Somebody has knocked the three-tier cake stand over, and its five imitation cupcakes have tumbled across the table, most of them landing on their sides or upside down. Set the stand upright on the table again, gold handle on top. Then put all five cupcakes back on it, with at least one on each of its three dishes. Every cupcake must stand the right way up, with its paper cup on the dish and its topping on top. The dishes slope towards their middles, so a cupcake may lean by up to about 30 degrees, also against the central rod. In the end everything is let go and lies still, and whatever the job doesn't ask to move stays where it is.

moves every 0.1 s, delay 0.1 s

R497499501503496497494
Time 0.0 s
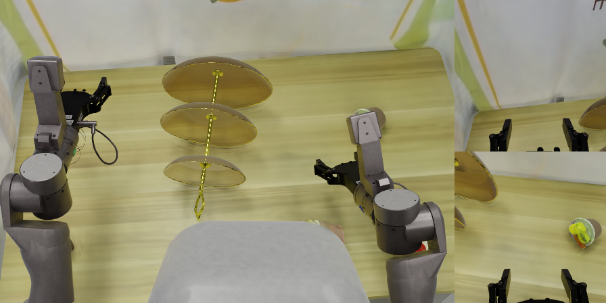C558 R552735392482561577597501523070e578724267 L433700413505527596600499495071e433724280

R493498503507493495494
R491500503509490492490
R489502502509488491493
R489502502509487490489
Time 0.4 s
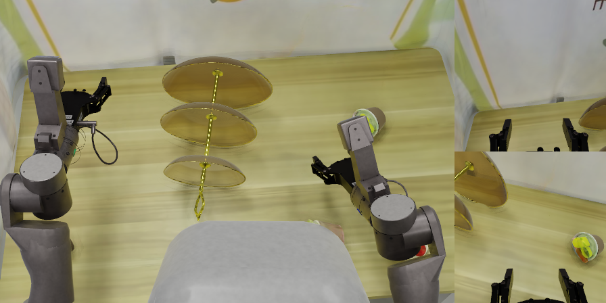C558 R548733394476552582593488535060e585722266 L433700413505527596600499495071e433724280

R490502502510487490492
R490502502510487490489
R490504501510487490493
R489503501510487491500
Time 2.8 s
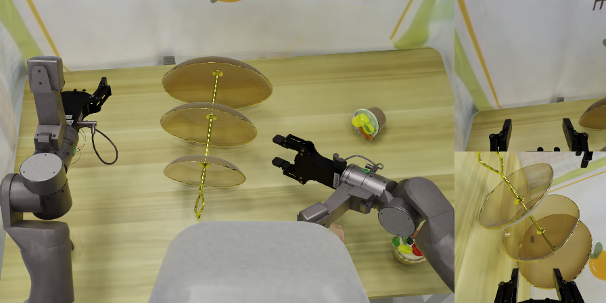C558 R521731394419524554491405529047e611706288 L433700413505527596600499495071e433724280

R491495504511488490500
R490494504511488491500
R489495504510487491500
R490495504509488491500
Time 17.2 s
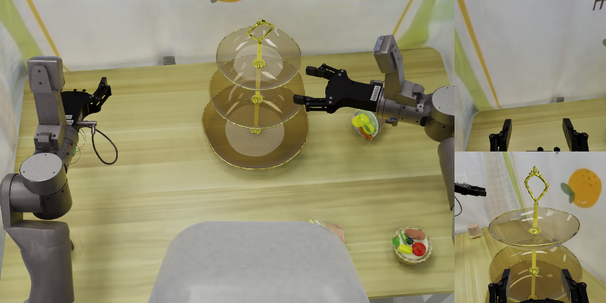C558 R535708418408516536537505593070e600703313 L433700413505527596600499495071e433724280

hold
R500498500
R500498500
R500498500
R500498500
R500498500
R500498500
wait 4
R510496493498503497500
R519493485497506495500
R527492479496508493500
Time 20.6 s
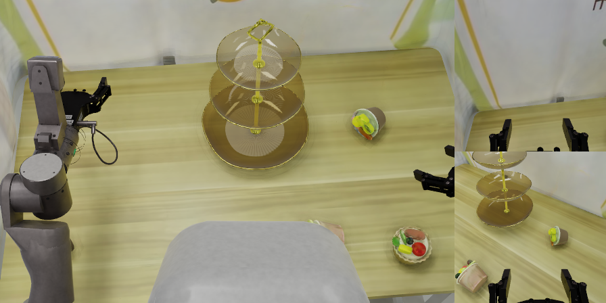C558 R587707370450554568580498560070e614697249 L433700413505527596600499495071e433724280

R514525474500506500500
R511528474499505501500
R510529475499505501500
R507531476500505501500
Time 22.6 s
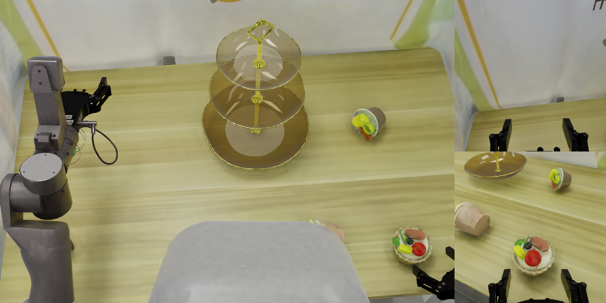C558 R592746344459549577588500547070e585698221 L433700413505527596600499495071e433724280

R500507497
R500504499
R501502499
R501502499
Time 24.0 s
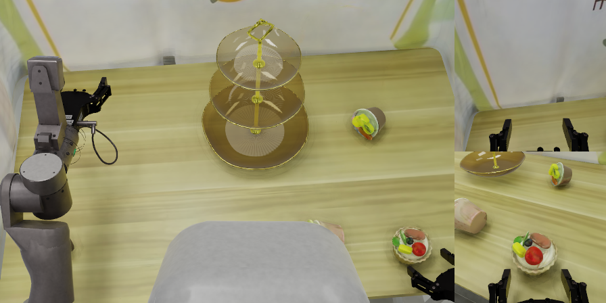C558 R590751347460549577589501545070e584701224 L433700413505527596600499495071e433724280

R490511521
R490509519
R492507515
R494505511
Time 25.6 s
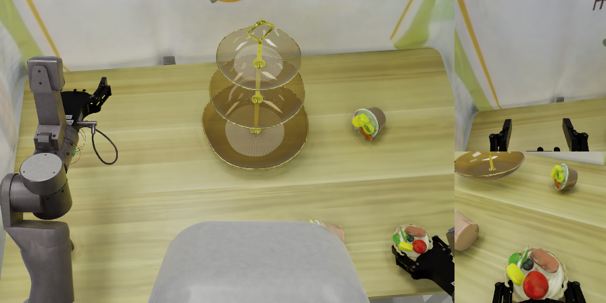C558 R586751356460549578589502545055e586706229 L433700413505527596600499495071e433724280

R500475501
R500491501
hold
hold
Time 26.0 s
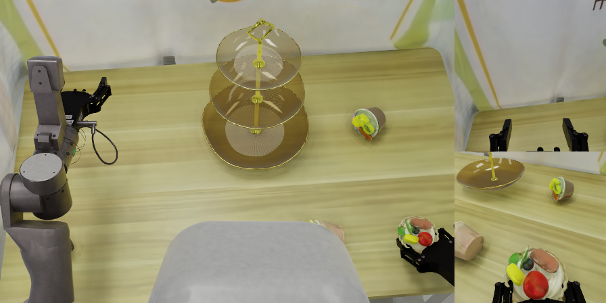C558 R586745356460548578589501545055e587705230 L433700413505527596600499495071e433724280

R491494511500497500490
R482490522500494501490
R483489521501495500490
R483488521501495500490
R479486524500494500490
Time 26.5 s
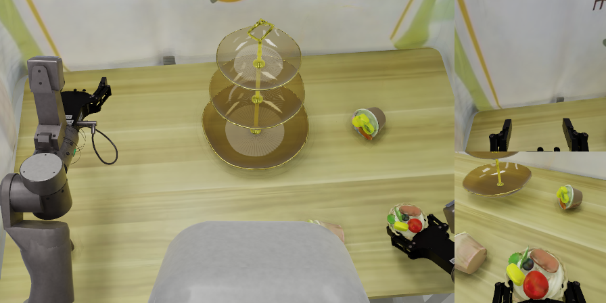C558 R580742363455549575586502550055e591708235 L433700413505527596600499495071e433724280

R475483528501493500490
R484487518501495500490
R485488518501496500490
R480486521500495500490
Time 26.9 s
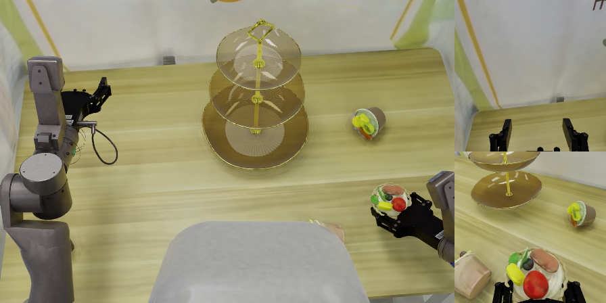C558 R572738371450549571583503556055e596711244 L433700413505527596600499495071e433724280

R475482526501494500490
R484487518501496500490
R484487517500496500490
R480486520500496499490
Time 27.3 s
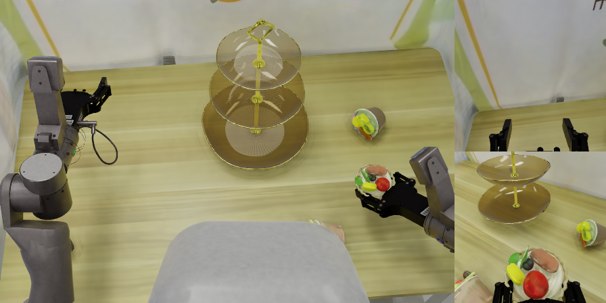C558 R565733378445549568579503561055e599713254 L433700413505527596600499495071e433724280

R475481525501495499490
R484487517501497500490
R485486517501497500490
R480486520500497499490
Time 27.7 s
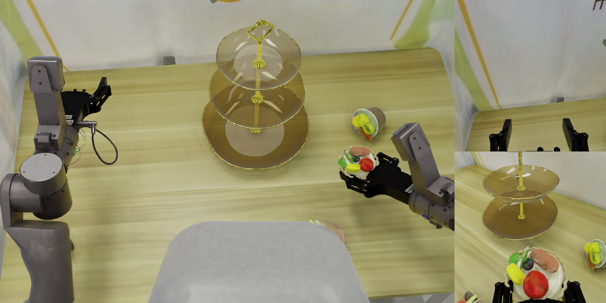C558 R557728386442550565576503565055e601714265 L433700413505527596600499495071e433724280

R475481525500496499490
R484486517500497499490
R485485517501497499490
R480485520500497499490
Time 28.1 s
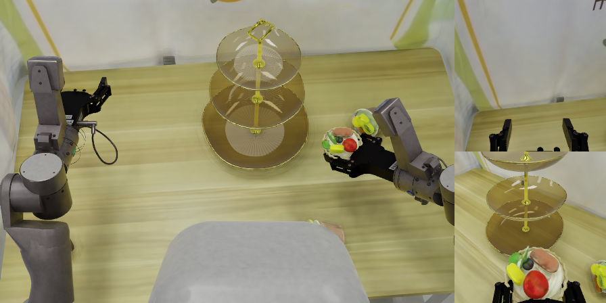C558 R549723393440551562573502568055e601715277 L433700413505527596600499495071e433724280

R475481525501497499490
R485486517
R484488517501498500490
R479491522499498500490
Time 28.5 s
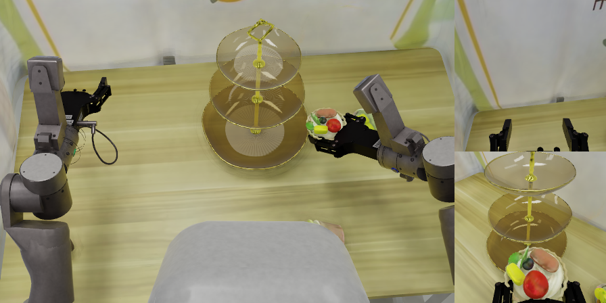C558 R542719400439551560571502570055e600714288 L433700413505527596600499495071e433724280

R474487525500497499490
R473491526
R472497527
R479501519
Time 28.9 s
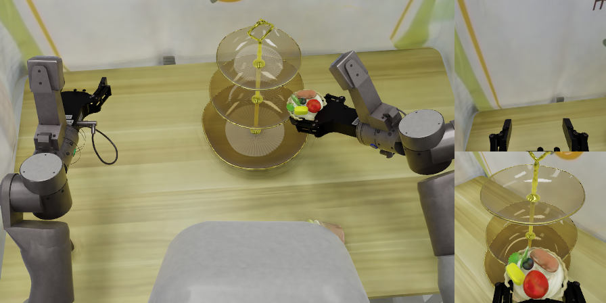C558 R532717410438552559569501572055e595714299 L433700413505527596600499495071e433724280

R482501516
R484503516
R483503514
R488505511
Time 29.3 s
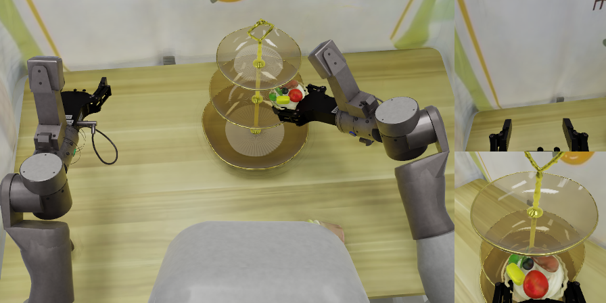C558 R525718416438552559569501572055e590714305 L433700413505527596600499495071e433724280

R491506508
R493507506
R494505505
R496503503
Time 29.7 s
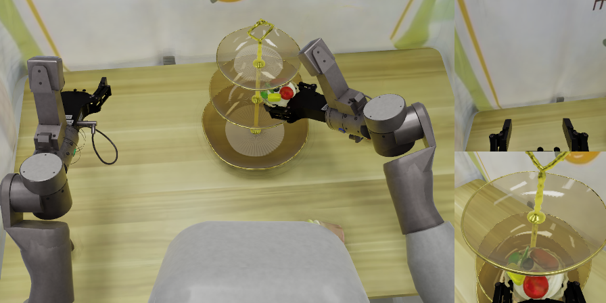C558 R523721418438552559569501572055e587714307 L433700413505527596600499495071e433724280

R497503502
R497504503
R497505503
R496505503
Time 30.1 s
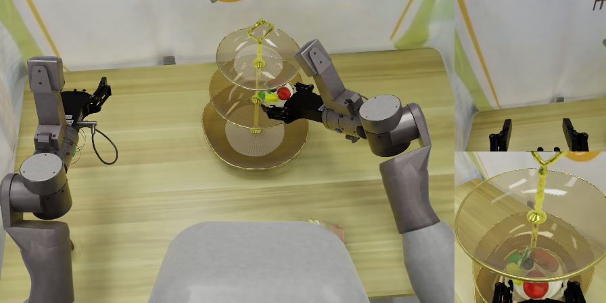C558 R522723419438552559569501572055e586714308 L433700413505527596600499495071e433724280

R497503502
hold
hold
hold
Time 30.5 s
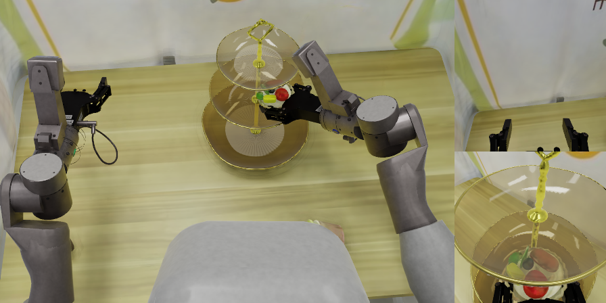C558 R521724420438552559569501572055e586714308 L433700413505527596600499495071e433724280

R500498500500500500516
R500499500500500500516
R501499499500500500514
R501498499
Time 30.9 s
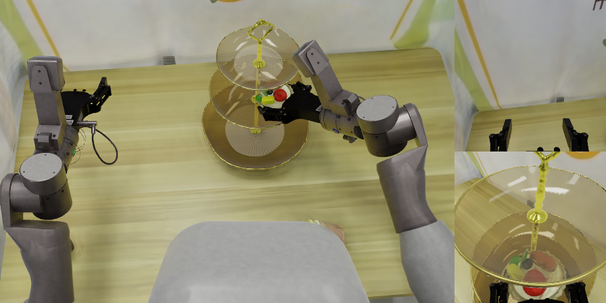C558 R521723420438552559569501572069e586714308 L433700413505527596600499495071e433724280

R505495495
R509493491
R516487485
R521484480
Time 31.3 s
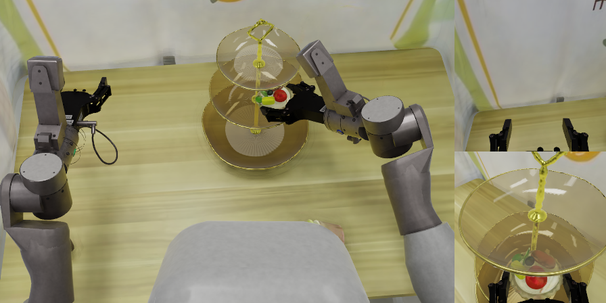C558 R524720416438552558569501572070e589714306 L433700413505527596600499495071e433724280

R522484481
R519487483
R519483482
R522479480
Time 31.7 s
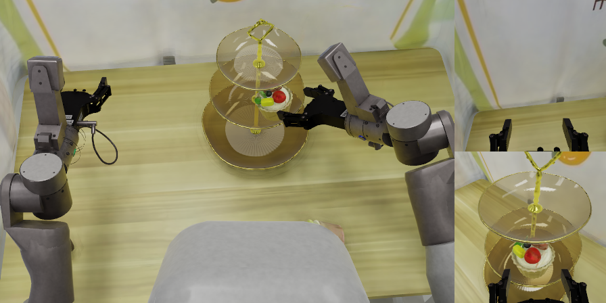C558 R531714409438552558569502572070e595713301 L433700413505527596600499495071e433724280

R520477483
R516478486
R509486492
R504495497
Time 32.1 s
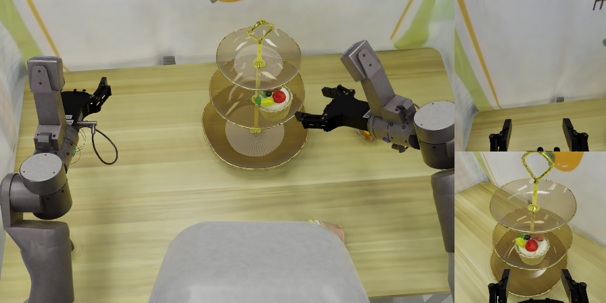C558 R538706404438552559569501572070e599711299 L433700413505527596600499495071e433724280

hold
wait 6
R506505504501496497500
R511510509502492493500
R518516514502490489500
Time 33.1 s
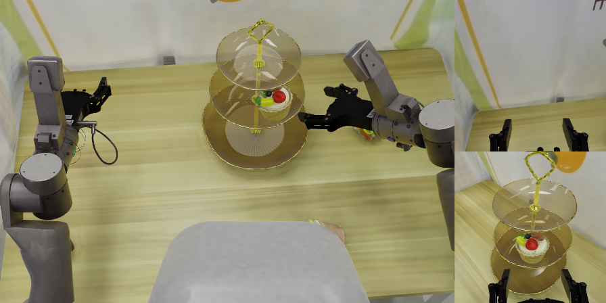C558 R539708405437554556564497576070e603708300 L433700413505527596600499495071e433724280

R520517515503488487500
R522517515503487486500
R522516514503487486500
R522516513503488486500
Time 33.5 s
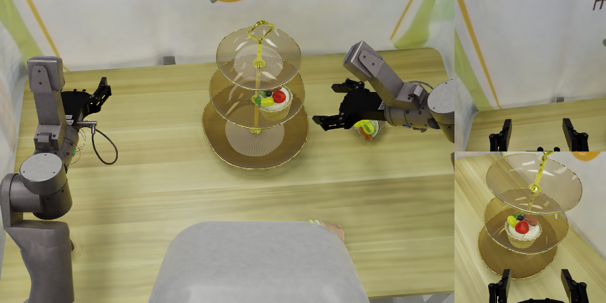C558 R546715410437563546546483587070e610699306 L433700413505527596600499495071e433724280

R522516511502488486500
R521515510502488487500e510475516
R521514510503488487500e509475515
R522514509502488486500
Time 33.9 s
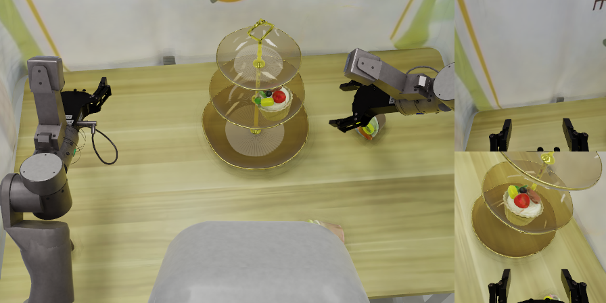C558 R554721413442573538526472593070e612691312 L433700413505527596600499495071e433724280

R520514509502488486500
R518512510502488486500
R516513508502487487500e499480516
R515511509502487487500e499479516
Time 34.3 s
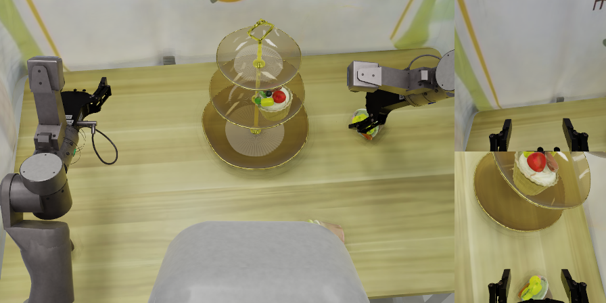C558 R561728416451582530502467594070e612685318 L433700413505527596600499495071e433724280

R520512509502488486500
R517510509502488486500
R514511508502487487500
R513509509502487487500e494483515
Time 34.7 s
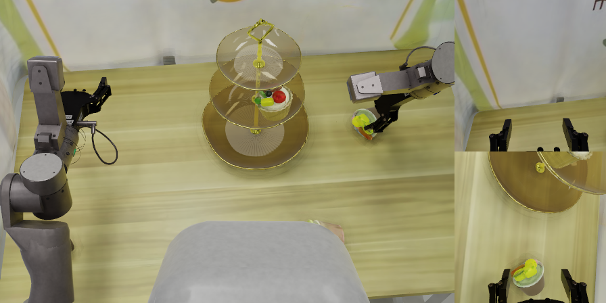C558 R569733419464590525478466591070e610679323 L433700413505527596600499495071e433724280

R514510509502488487500e494481514
R510504506501493491500
R508503505501494493500
R508505506501492492500
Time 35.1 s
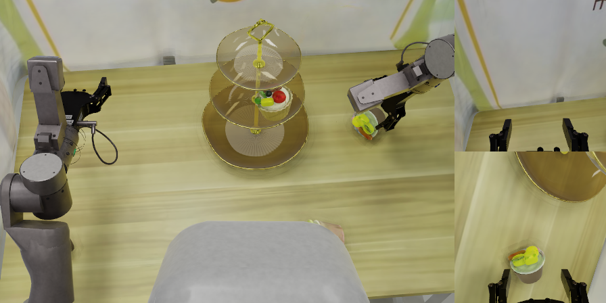C558 R574736421473594523462468587070e608674327 L433700413505527596600499495071e433724280

R508506505501492492500e495488509
R503503503501495495500e499487506
R506501503501496495500
R508502504500496495500
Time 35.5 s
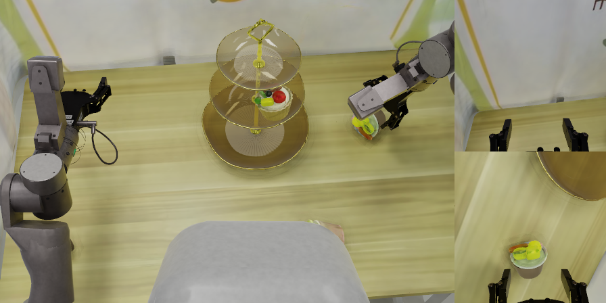C558 R576737422480595522452471582070e606671330 L433700413505527596600499495071e433724280

R506503504500495495500
R504503504501495494500
R505503503501495494500e498489505
R502502502501496497500e499488504
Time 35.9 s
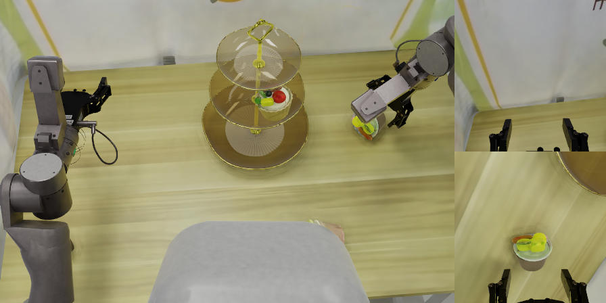C558 R578739423485597521444474579070e605670331 L433700413505527596600499495071e433724280

R503500502
R503499501
hold
hold
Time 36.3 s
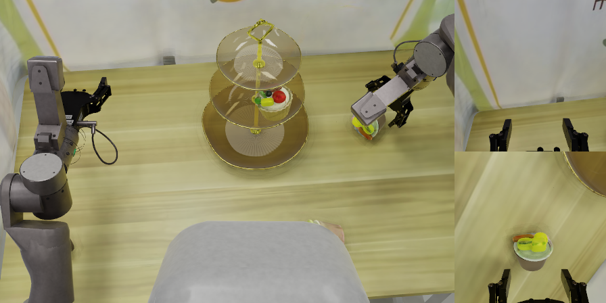C558 R579739424486597522443474578070e604668332 L433700413505527596600499495071e433724280

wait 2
R498509502498500499500
R496518503497501498500
R493525504497500498500
R494528504
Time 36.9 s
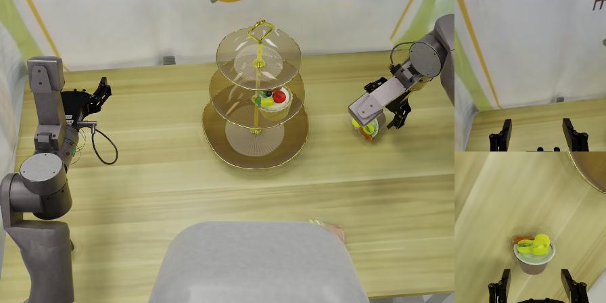C558 R578744425488597519443477579070e601669334 L433700413505527596600499495071e433724280

R496526503
R496524502
R496519502e487502507
R497515501e488500506
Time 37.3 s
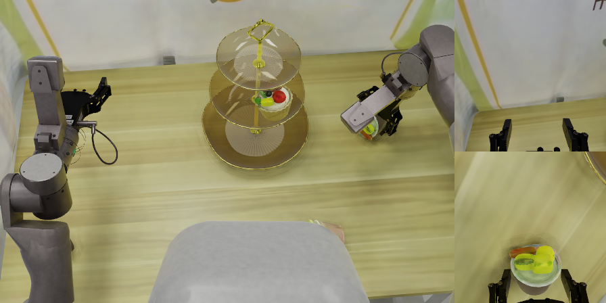C558 R577754426487597519443477579070e596672337 L433700413505527596600499495071e433724280

R500509501
R499506501
R498504500499500500460
R498502500499500500460
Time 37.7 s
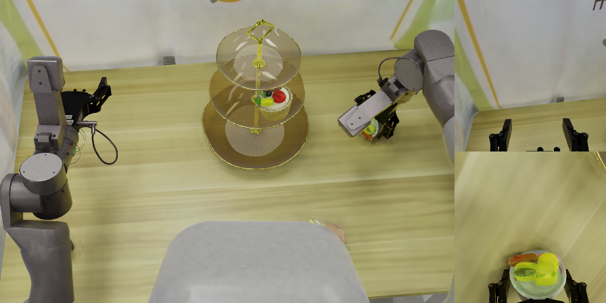C558 R577756427488598518443478579059e594672338 L433700413505527596600499495071e433724280

R498501500499500500460
R498500500500500500460
R498500500500500500460
R499500500500500500460
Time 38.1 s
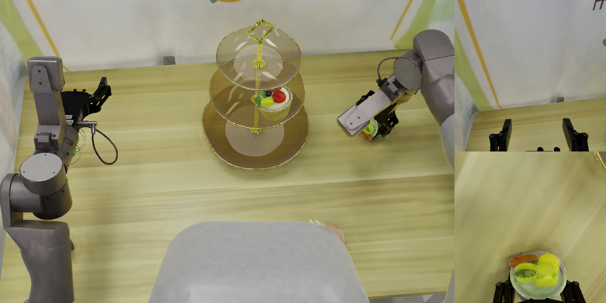C558 R577756427488598518443479579054e593672338 L433700413505527596600499495071e433724280

R500493500
R499486500
R499473501
R499464501
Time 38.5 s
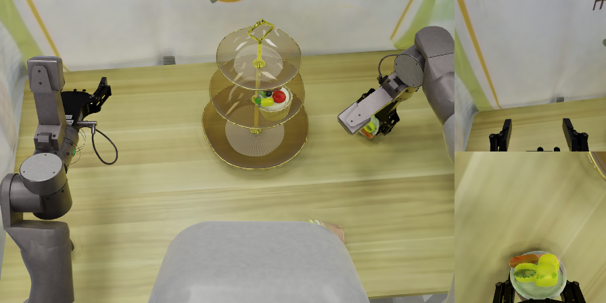C558 R577751426489598517443480579054e595670338 L433700413505527596600499495071e433724280

R499474502
R499490502
hold
hold
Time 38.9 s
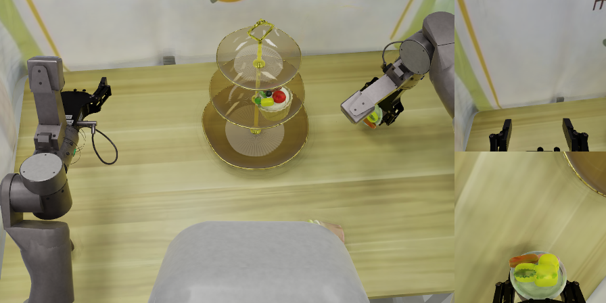C558 R577745427488598518443479579054e597668337 L433700413505527596600499495071e433724280

hold
R494499498499502505490
R489497496498505510490
R487496494497508514490
R486495493496509516490
R486495492496509516490
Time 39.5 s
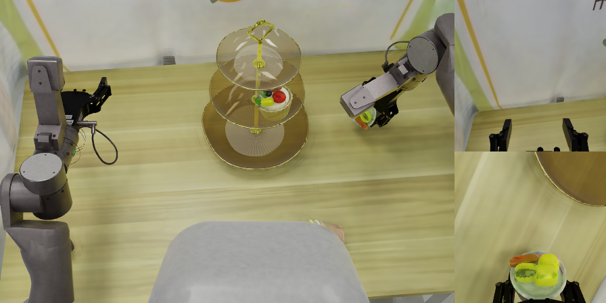C558 R571743424472595515455473585054e599669335 L433700413505527596600499495071e433724280

R486494492496510517490
R486494492495509517490
R487494493495509517490e507500495
R487494494495509517490e507500495
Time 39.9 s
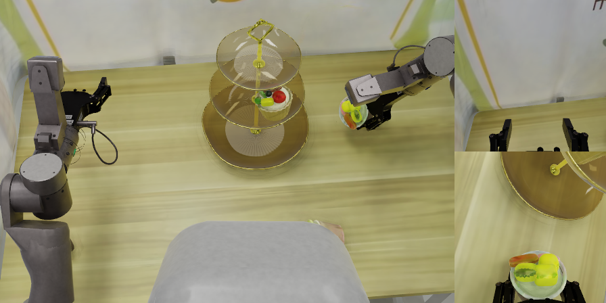C558 R563740421450585515475469592053e602672333 L433700413505527596600499495071e433724280

R492495493495508515490
R488495494494508516490
R487496495494509516490
R485497496494509516490
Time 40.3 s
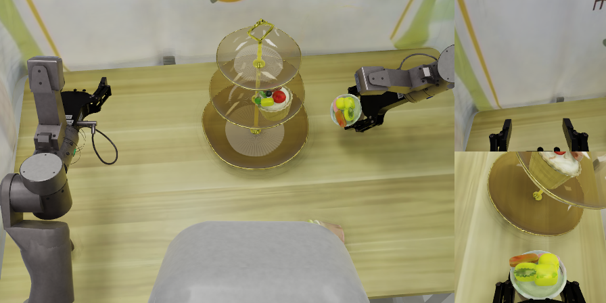C558 R558737419434573515493473596053e604674330 L433700413505527596600499495071e433724280

R484499495494509516490
R481501496493508517490
R480503496493508517490
R473507499493509516490
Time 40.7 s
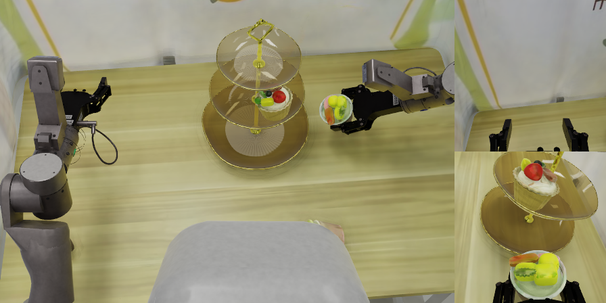C558 R551736418420557519510483598053e604679328 L433700413505527596600499495071e433724280

R466509500493508516490
R462513501496504511490
R463516505498502505490
R473511504499501503490e486504508
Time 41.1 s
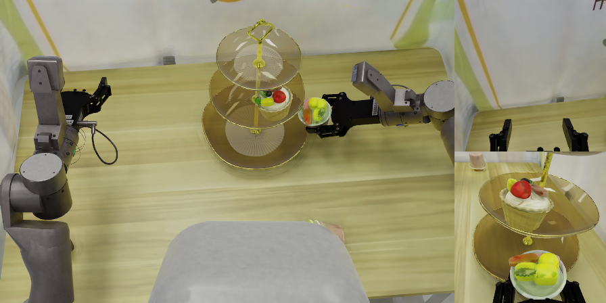C558 R538740419414546522521491597053e600685328 L433700413505527596600499495071e433724280

R477511504
R482513505
R480511505
R484509504
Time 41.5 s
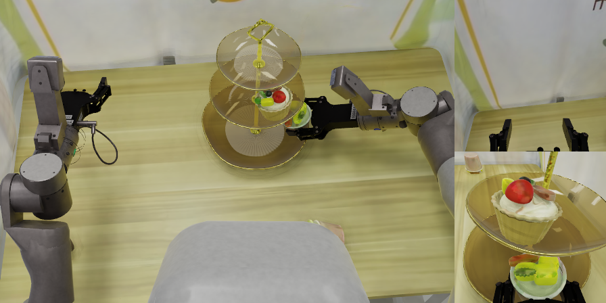C558 R530744421413544522521492597053e594686331 L433700413505527596600499495071e433724280

R488508503
R490507503
R491506502
R493504501
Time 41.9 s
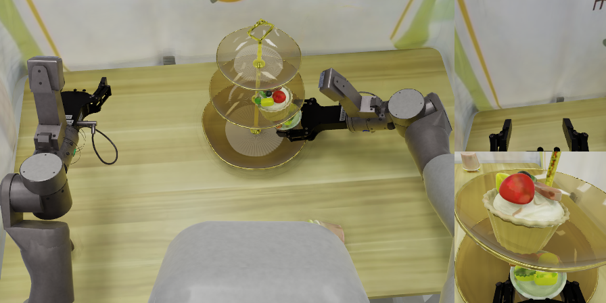C558 R527747422413544522521492597053e590688333 L433700413505527596600499495071e433724280

R494503501
R495504502
R493505501
R493505501
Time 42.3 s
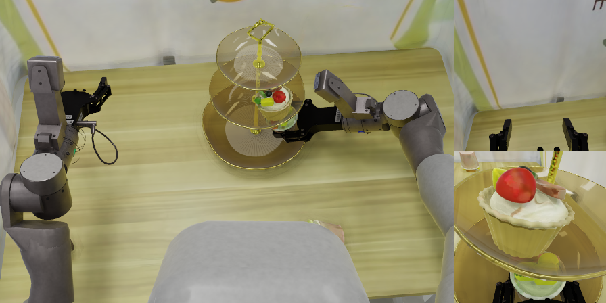C558 R525749422413544522521492597053e587688334 L433700413505527596600499495071e433724280

R495503501
R498502500
hold
hold
